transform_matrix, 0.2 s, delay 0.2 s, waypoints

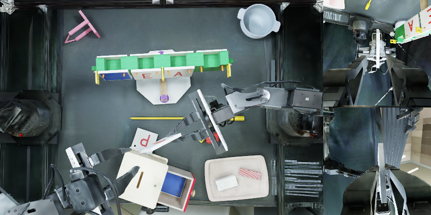R -45 -27 310, -41 87 -27, -91 -42 1, 7. L -88 65 368, 36 -78 -51, 91 42 -1, 32. Camera 4 -9 862, 4 1 -100, 0 -100 -1
right matrix: 0.104 -0.907 -0.407 -0.045 -0.249 -0.420 0.873 -0.027 -0.963 0.010 -0.270 0.310; gripper: 0.007
left matrix: -0.222 0.907 0.358 -0.088 0.460 0.421 -0.781 0.065 -0.860 -0.009 -0.511 0.368; gripper: 0.032

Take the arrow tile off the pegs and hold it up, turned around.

right matrix: 0.096 -0.907 -0.411 -0.045 -0.242 -0.422 0.874 -0.027 -0.966 0.016 -0.260 0.311; gripper: 0.000
left matrix: -0.223 0.907 0.358 -0.086 0.452 0.422 -0.786 0.060 -0.864 -0.013 -0.504 0.365
